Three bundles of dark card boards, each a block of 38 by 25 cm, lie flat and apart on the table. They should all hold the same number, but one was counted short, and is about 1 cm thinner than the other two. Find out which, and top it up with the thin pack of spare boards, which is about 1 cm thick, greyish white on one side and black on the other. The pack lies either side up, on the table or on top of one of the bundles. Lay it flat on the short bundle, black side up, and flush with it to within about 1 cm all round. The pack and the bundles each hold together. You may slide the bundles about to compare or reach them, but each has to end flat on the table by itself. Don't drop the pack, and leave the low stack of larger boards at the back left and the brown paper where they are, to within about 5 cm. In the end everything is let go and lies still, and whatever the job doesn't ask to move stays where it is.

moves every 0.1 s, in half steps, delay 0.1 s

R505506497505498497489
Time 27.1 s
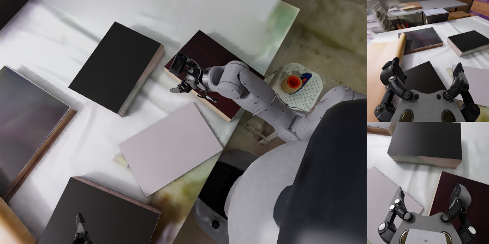C577 R489680337426559533540498592121e604675282 L416639211434524571574504567121e521671161

R511510492511498496489
R525524479526494488462
R536536469535490481468
R546544459540488473460
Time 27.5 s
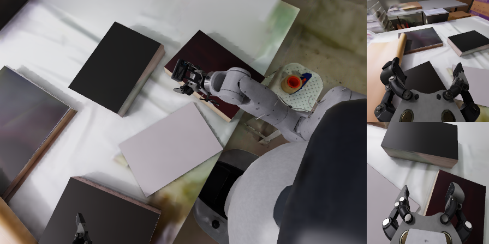C577 R494684335430557542536478591083e610673282 L416639211434524571574504567121e521671161

R550544454545488471460
R552542449545486469460
R553540446543488465460
R554534445541490462461
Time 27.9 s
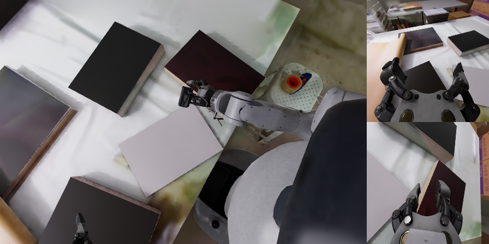C577 R505691327440555558521441578025e622669282 L416639211434524571574504567121e521671161

R552532440537490459476
R550526441533490457495
R547526440530490454500
R541524446524490457500
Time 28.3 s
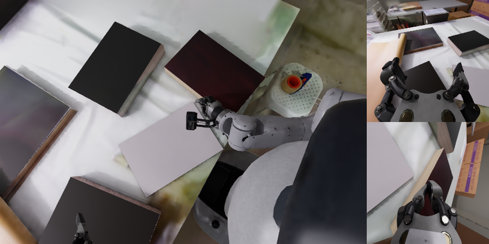C577 R516697317454555570494420559000e626668280 L416639211434524571574504567121e521671161

R534522450520490462500e499504448
R521520468513494474500e503500439
R516528475503498485500
R508516489501500493500
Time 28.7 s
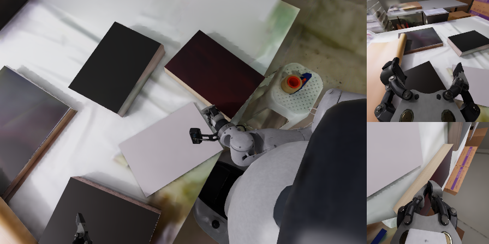C577 R521701310462556574475417550000e626668274 L416639211434524571574504567121e521671161

R503506494e502498483
Re501498486
R502504499
hold
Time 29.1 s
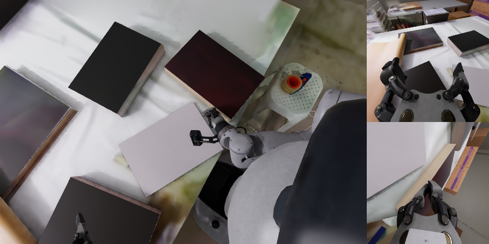C577 R522701309462556574474417550000e626668272 L416639211434524571574504567121e521671161

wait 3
R500516500
R501532502
R509552509e510494485
R515566515e513492486
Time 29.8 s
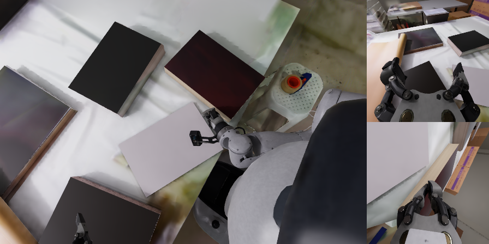C577 R521707310461556573474417550000e626667271 L416639211434524571574504567121e521671161

R515548510
R516520516
R520510523
R530504534502496499500
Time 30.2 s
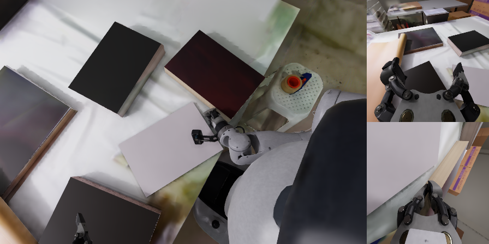C577 R524714312462557573474418550000e629666271 L416639211434524571574504567121e521671161

R541500546504496498500
R554498566505498497500
R555496575505496497500
R542494559507498496500
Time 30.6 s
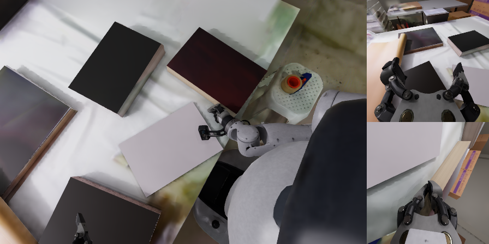C577 R531715319457558569471419550000e637660278 L416639211434524571574504567121e521671161

R542492559508498498500
R542494561504494500500
R540494560507498496500
R539492563508498498500
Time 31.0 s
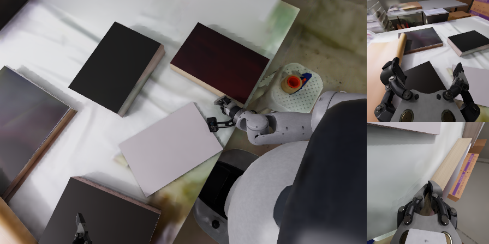C577 R537715327454558568469418548000e643653284 L416639211434524571574504567121e521671161

R540494565503494501500
R538494561505498497500
R537492564507498496500
R537494564504494500500
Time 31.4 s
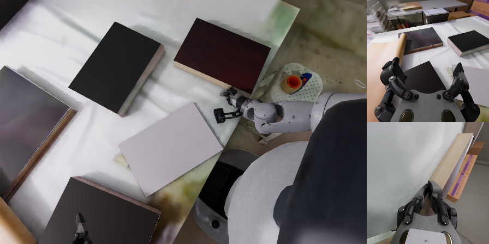C577 R543715336450558565467418547000e648645291 L416639211434524571574504567121e521671161

R538494561507498496500
R538494566507498496500
R536496567504492498500
R535496565507498496500
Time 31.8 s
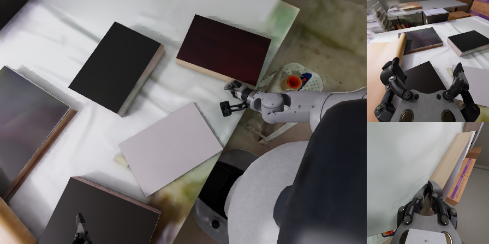C577 R549715345446558561464418545000e652637295 L416639211434524571574504567121e521671161

R536494567508498498500
R534496566503494501500
R535496565505498497500
R534494570507498496500
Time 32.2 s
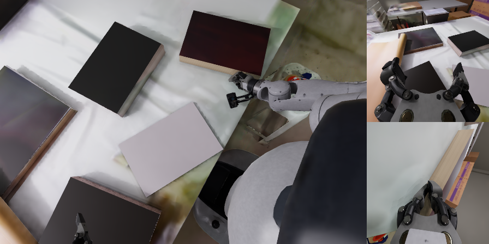C577 R553715354444557560463418543000e653632298 L416639211434524571574504567121e521671161

R531496570504494498500
R531494565505498497500
R531492570508498498500
R529496571504494500500
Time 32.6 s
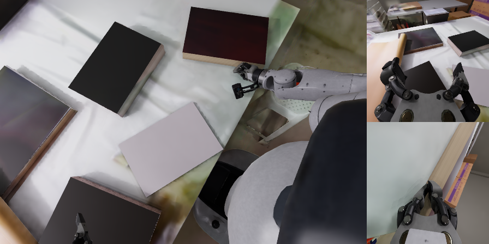C577 R558715364440557556460418541000e654628301 L416639211434524571574504567121e521671161

R529494566
R500500500500500500500
R500500500500500500500
R486504483494492506500
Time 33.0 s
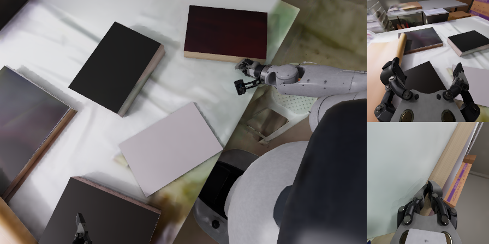C577 R559715366440557556460418540000e653628301 L416639211434524571574504567121e521671161

R505500513
hold
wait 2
R501488493500498500514 L506510506501504497500
R504476486500498500506 L512522514502508495500
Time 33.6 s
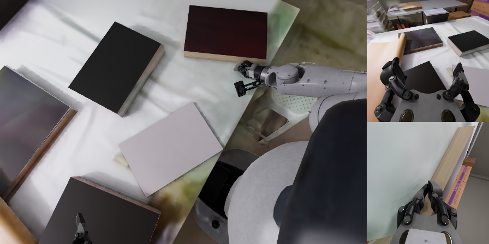C577 R559714365438557554460418540003e655626300 L416639212435524572575504566121e521671161

R522460461496498500506 L523550530503520485500
R538448440494498501500 L536572544505528477500
R561448424492496502510 L541586550503530469500
R576450413492496502508e535432376 L547592556503532464500
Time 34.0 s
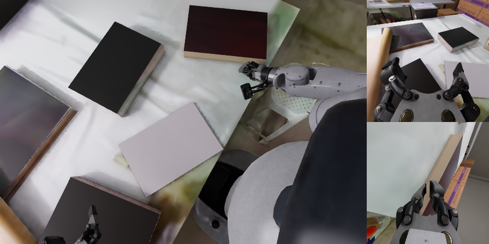C577 R564704354435557550460418542012e659617289 L422652220453530583585489552121e521671158

R585456410492496502512e522432360 L548588558499530460500
R586458412493496504508 L547584556494528455500e461484458
R584468408498492505512 L545574557489526456500e445478453
R582476403501490506509e464482330 L547578552481526453500
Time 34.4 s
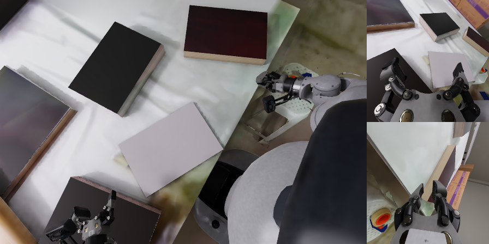C577 R579695334429556542460418541026e661606264 L432670232482543588585462536121e514669154

R577490403506492511512e454498350 L547572552477524453500
R569498405510492515508 L541564550473520455500
R545528398517492518505 L540558549468520458500e415466503
R523548396522494520500e449566419 L541554546465520460500e408460507
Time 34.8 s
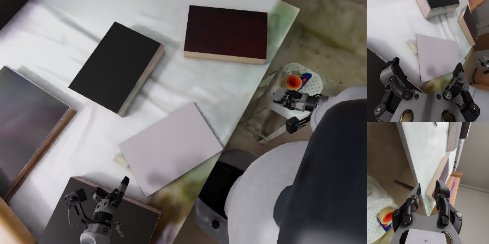C577 R592695313419544539465411528038e653607240 L441684243514560579573440533121e501664155

R497558411523498522500e442590422 L539562538456518465500
R484558433526506522500 L541562541453516469500
R482542455518506515500 L535566538455512481500
R486530471509504509500 L529576528458510489500
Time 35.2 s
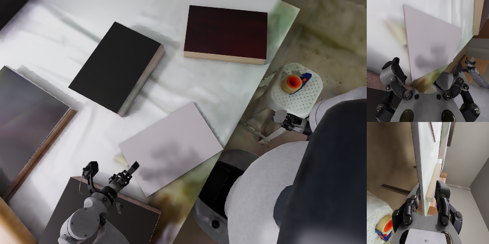C577 R590705298414526544477403512038e645619230 L449699251536576554563438547121e486657160

R492512489505502504500 L521560518476506493500
R495506496 L508540510490504499500
Re492506493 L499520503e485486497
Re492506493 L501506502e486486492
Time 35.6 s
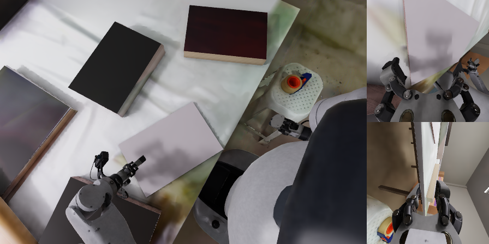C577 R589706296414523545479403510038e643622229 L452708254540580544562441551121e481654166

L497502495
hold
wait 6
L498510501
L498522501
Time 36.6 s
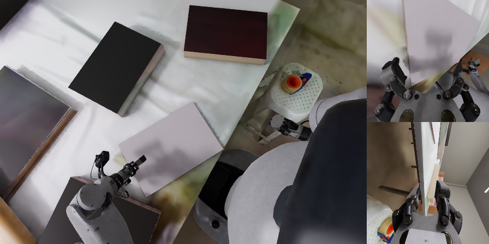C577 R589706297414523545479403510038e642623228 L452709253540581544563442552121e479652165

L509518504
L519506510e488486486
L534504516e488486482
L539506513
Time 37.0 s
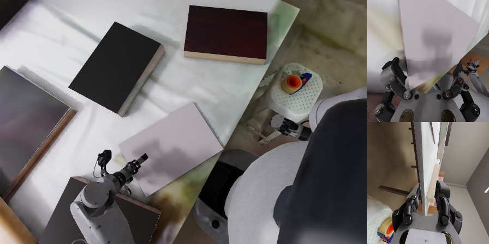C577 R589706297414523545479403510038e642623228 L454711255539581544562441552121e479652164

L560504522
L577504529
L588506532e510508492
L587508530e506504494
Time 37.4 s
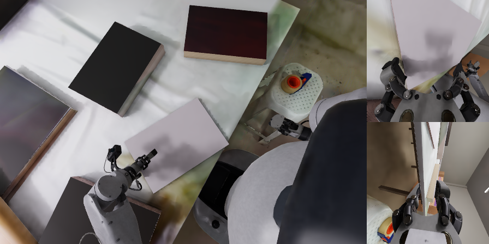C577 R589706297414523545479403510038e642623228 L464710260538581545562442552121e480653163

L588510523
L590510524
L500500500500500500500
L500500500500500500500
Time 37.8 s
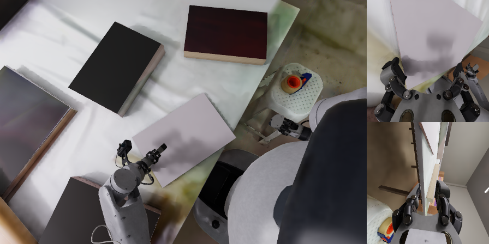C577 R589706297414523545479403510038e642623228 L476710265541580544563441549121e481653162

L472502499495486507500
L519498510
L502504499
hold
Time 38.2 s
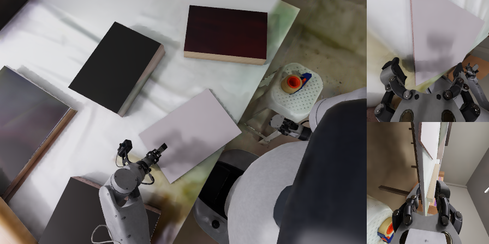C577 R589706297414523545479403510038e642623228 L472710264535582545562444555121e481653163

hold
L510502501500506500500
L518502504502514499500
L529500507504522498500
L534500509504526500500
L532500512502520499500e484486516
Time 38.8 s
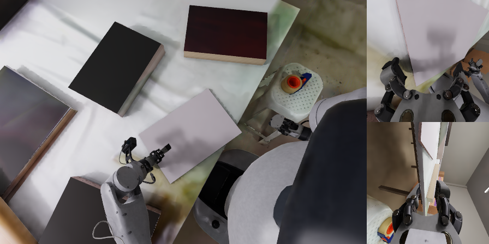C577 R589706297414523545479403510038e642623228 L477710266542581541569442544121e480653165

L526500513500512500500e482484512
L523498513
L527498512500500500500
L543498520501498497500
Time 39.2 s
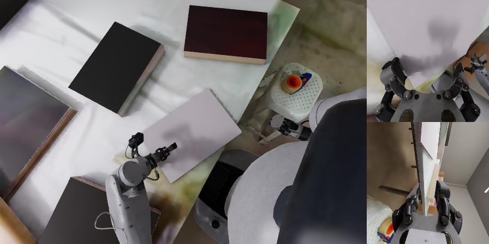C577 R589706297414523545479403510038e642623228 L482710268543581539571443541121e479652167

L556500524501498497500
L565500526499498498500e508508510
L566498525499496498500e508508510
L564496525499496498500
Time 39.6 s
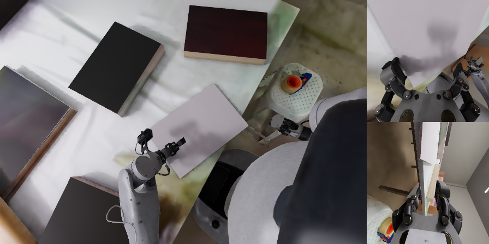C577 R589706297414523545479403510038e642623228 L492710273542581540569443544121e481654169

L560498522
L544500514501500497500
L536500512501498497500
L534500511
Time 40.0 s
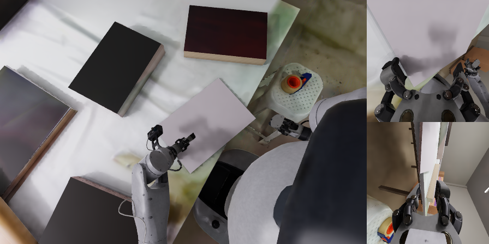C577 R589706297414523545479403510038e642623228 L500710277541581541567442547121e483656171

L535498510499498498500
L528498510
L524498507
L521500505
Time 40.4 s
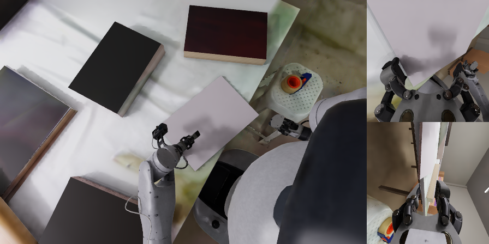C577 R589706297414523545479403510038e642623228 L505710278541581541566442548121e485657172

L521500505501498497500
L522500506
L522498506
L516498505
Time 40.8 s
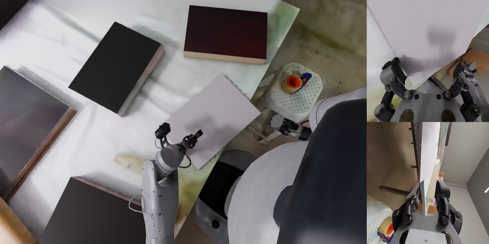C577 R589706297414523545479403510038e642623228 L508710279541581542565442549121e486658172

L511498503
L507498501
L507498501
L505500502
hold
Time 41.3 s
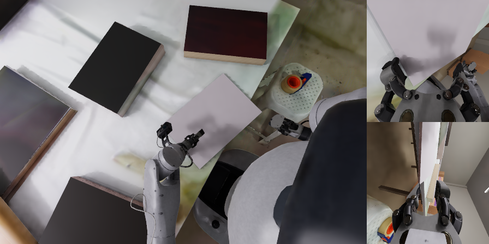C577 R589706297414523545479403510038e642623228 L509710280541581542565442548121e486658173

hold
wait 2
L512500505500498500500
L525500512
L545498519499498498500
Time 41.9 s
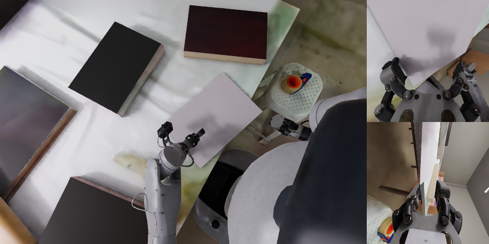C577 R589706297414523545479403510038e642623228 L511710281541581543565442549121e487659174

L552498524499496498500
L536498517
L530498513499498498500
L529500516
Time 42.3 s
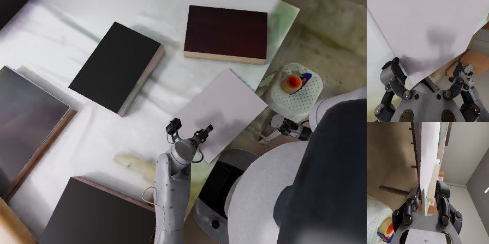C577 R589706297414523545479403510038e642623228 L519710285540581543563442552121e490661177

L536498517500498500500
L519500510
L517500507500498500500
L516500509e520510507
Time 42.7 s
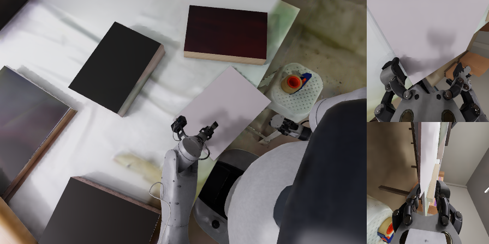C577 R589706297414523545479403510038e642623228 L524710287539581543562442553121e493662180

L518498508499498498500e521510509
L512498505
L496490497
L488482491
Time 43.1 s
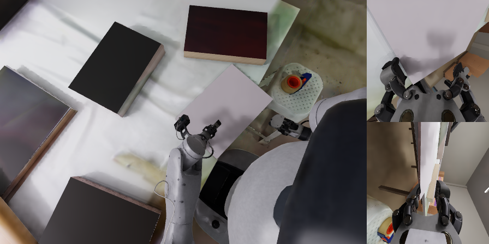C577 R589706297414523545479403510038e642623228 L527709288540581543561441553121e495663181

L487486493
L488494500
L491498500
L491498500
